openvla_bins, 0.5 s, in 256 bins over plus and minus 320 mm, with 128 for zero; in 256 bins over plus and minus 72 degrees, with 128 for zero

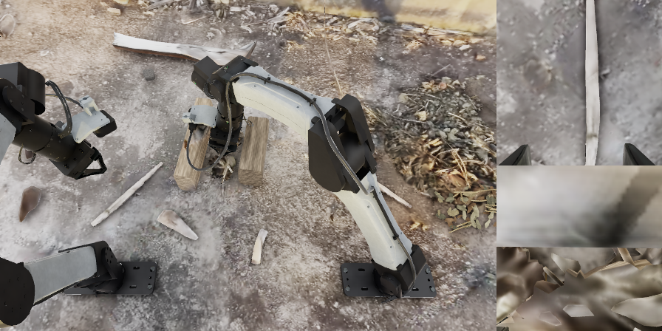R -64 -64 776, -17 45 88, 14 -87 47, 68. L -328 -8 625, 16 30 94, 76 57 -31, 47. Camera 711, -1 -46 -89

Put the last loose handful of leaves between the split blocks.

128 128 128 128 128 128 162 128 128 128 128 128 128 120
